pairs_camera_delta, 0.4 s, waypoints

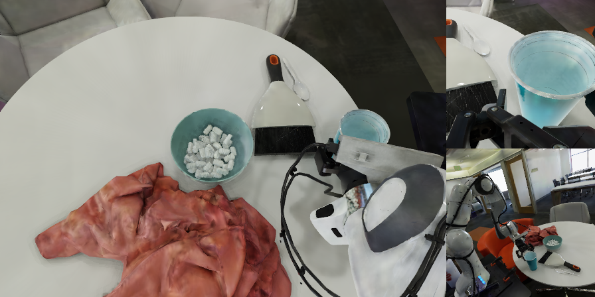R 258 -5 591, 20 -54 82, 97 21 -10, 87. Camera 606, 0 -45 -89

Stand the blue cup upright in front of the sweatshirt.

position x=+9 y=-11 z=+21 rotation rx=-0.8 ry=+0.1 rz=+0.4
